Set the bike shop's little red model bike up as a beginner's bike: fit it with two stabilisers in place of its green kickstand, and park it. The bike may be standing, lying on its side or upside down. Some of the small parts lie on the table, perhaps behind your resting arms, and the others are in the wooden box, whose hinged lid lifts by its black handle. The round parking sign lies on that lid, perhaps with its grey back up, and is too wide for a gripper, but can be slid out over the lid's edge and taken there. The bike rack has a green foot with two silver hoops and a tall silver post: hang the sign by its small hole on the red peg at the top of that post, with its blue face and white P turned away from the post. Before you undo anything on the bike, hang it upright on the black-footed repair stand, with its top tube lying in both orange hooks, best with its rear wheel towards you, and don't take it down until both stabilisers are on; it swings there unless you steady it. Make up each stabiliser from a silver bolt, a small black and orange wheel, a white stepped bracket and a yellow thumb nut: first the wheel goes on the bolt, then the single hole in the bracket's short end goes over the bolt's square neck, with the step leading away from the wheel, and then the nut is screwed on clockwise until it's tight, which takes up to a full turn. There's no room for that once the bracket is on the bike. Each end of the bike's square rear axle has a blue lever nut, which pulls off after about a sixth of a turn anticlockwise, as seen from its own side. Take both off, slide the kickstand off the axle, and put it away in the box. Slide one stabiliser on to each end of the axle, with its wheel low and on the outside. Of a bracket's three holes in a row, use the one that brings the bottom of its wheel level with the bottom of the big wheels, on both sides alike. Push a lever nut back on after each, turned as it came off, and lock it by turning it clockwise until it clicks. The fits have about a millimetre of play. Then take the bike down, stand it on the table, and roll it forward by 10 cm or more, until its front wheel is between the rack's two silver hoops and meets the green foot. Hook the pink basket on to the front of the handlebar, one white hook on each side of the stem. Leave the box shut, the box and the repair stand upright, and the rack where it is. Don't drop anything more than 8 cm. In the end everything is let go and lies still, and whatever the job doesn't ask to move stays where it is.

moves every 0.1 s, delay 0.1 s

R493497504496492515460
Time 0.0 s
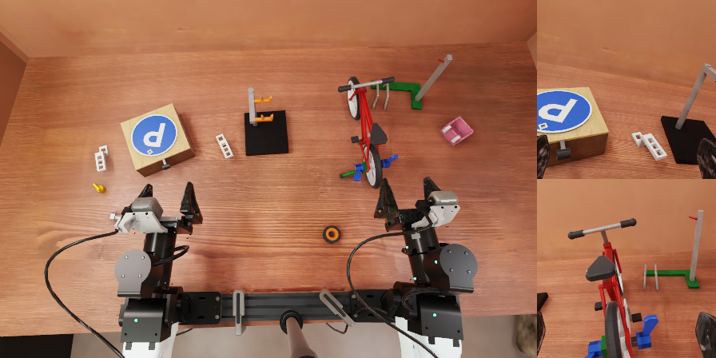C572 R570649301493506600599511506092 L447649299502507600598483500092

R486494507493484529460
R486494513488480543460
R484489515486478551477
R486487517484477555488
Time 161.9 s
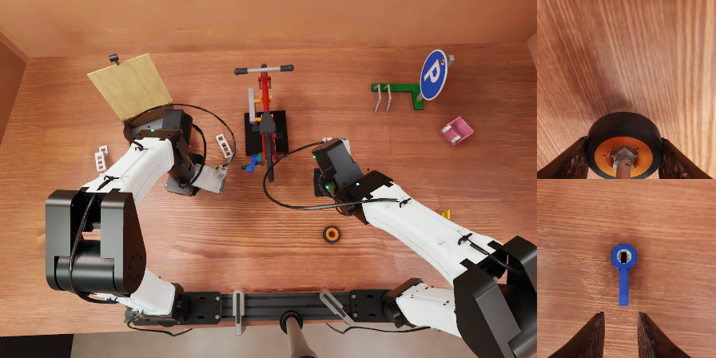C572 R537682316498587548600499506022 L449690312498600502479501402043

L501501500
hold
L500500500500500500517
L500500500500500500517
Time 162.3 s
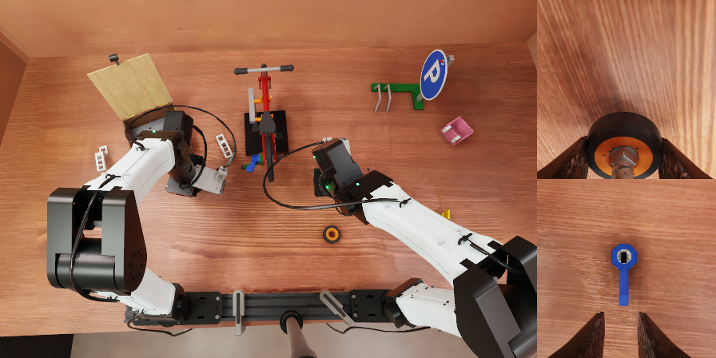C572 R537682316498587548600499506022 L449691312498600501479501402046

L500500500500500500510
hold
L501482504502500500500
L501463508504500500500
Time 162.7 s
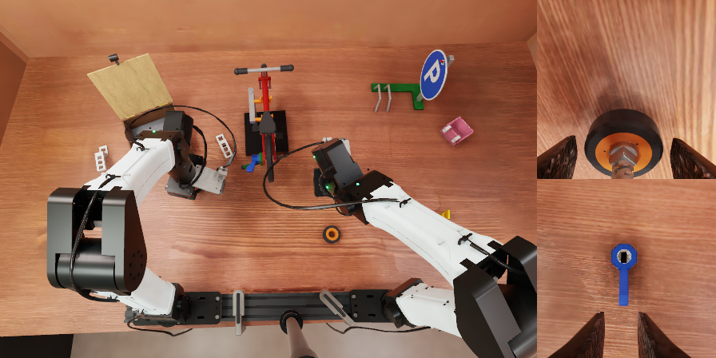C572 R537682316498587548600499506022 L449691312498600501479500402059

L501460506503500500500
L501459510505500500500
L501471508504500500500
L501481508504500500500
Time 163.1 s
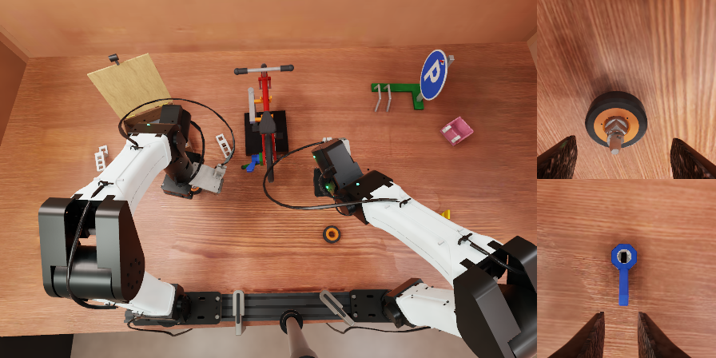C572 R537682316498587548600499506022 L449684310498600497479497402059

L501484510505500500500
L501484510505500500500
L501484510505500500500
L501484510505500500500
L500487509505500500500
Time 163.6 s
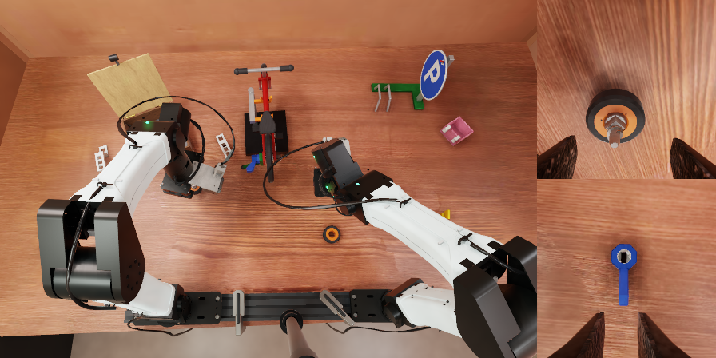C572 R537682316498587548600499506022 L449682311498600498479498402059

L500491505503500500500
L500496502
hold
hold
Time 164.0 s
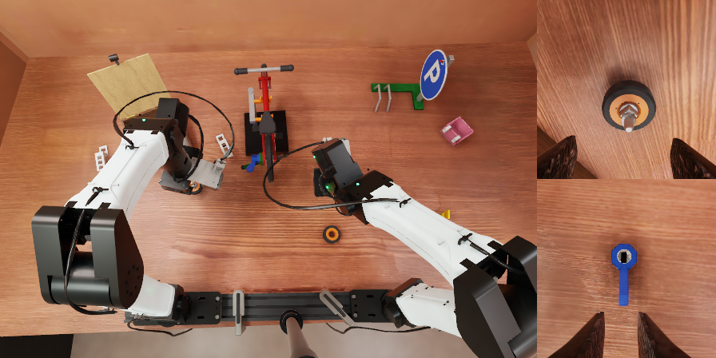C572 R537682316498587548600499506022 L449680312498600501479501402059

hold
hold
L489500501499486497480
L477500502497472494480
L463496504498459491490
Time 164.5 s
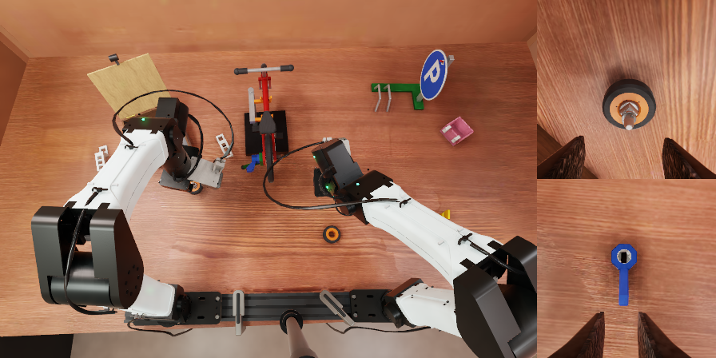C572 R537682316498587548600499506022 L448679312498600501484500401045

L456494506498451490500
L455496507499448490500
L456499509500447491500
L455503512501446492500
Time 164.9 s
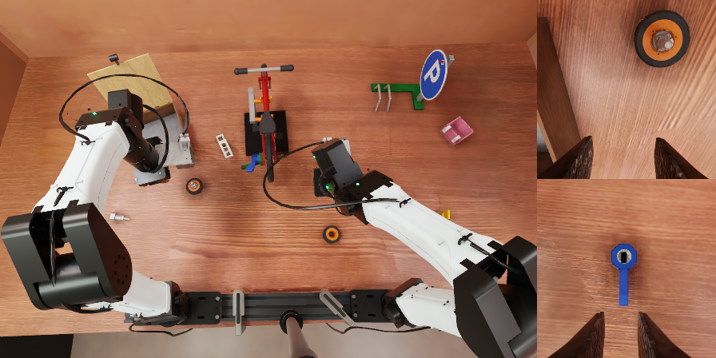C572 R537682316498587548600499506022 L432675315503600504533502406040

L454506515502446492500
L452510517503446493500
L451512517504445495500
L450513518505445495500
